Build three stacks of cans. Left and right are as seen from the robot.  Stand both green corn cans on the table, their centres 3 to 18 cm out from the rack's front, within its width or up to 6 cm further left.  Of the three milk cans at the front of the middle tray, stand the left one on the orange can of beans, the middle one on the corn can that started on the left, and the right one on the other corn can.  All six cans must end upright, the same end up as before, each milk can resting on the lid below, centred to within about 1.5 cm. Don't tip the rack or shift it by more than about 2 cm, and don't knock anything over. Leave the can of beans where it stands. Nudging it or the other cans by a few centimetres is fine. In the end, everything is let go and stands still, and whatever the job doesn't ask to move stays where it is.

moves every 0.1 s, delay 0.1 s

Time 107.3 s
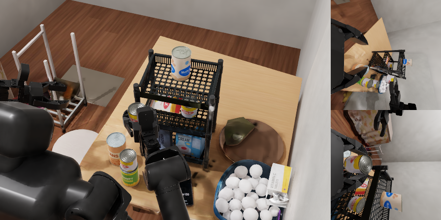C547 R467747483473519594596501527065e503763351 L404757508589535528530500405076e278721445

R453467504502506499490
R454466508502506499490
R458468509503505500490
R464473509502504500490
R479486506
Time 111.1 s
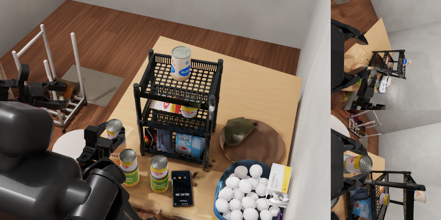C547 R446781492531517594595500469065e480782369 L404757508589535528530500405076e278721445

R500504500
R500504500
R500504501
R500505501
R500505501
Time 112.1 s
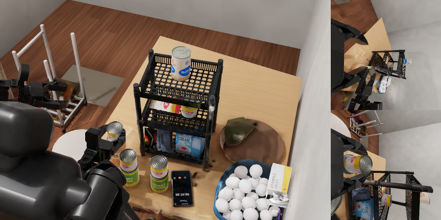C547 R447785493531517593595500468065e480782369 L404757508589535528530500405076e278721445

R499505500
R500505500
R499505500
R500503501
R499502500501500500514
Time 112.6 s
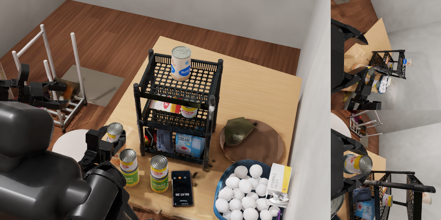C547 R447787493531517593595500468065e479782368 L404757508589535528530500405076e278721445

R499502500501500500514
R499503500500499500512
R499503500499499500506
R500502500
R500502500
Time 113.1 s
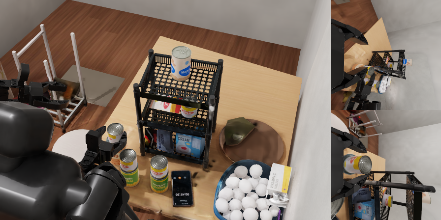C547 R446787493531516594595500469078e479782368 L404757508589535528530500405076e278721445

hold
hold
R498498494
R495494489498500500500
R492486479
R490479472
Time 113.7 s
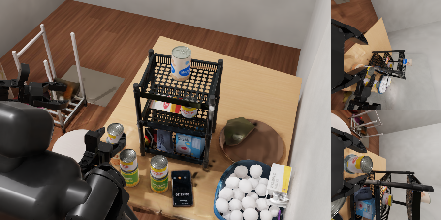C547 R446786490531518593595500469078e480782367 L404757508589535528530500405076e278721445

R488478468
R487477467
R488479471
R490482475
R495490486
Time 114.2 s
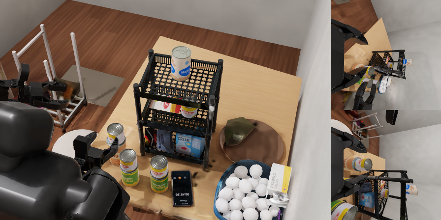C547 R441775475531518593595500469078e481781361 L404757508589535528530500405076e278721445

R498496495
hold
hold
hold
hold
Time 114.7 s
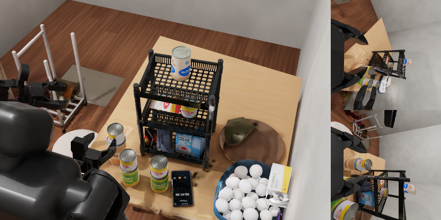C547 R440773473530518594595500469078e481781360 L404757508589535528530500405076e278721445

hold
hold
hold
hold
hold
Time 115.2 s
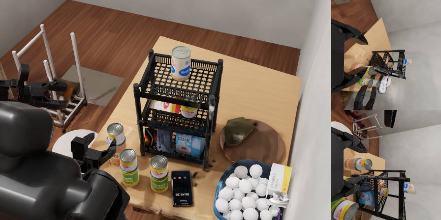C547 R440773473531518593595500469078e481781360 L404757508589535528530500405076e278721445

hold
hold
hold
hold
hold
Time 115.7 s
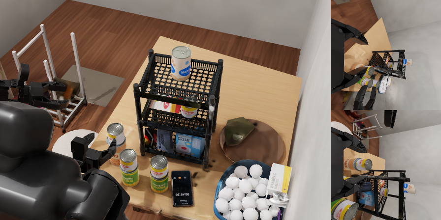C547 R440773473531518593595500469078e481781360 L404757508589535528530500405076e278721445

done
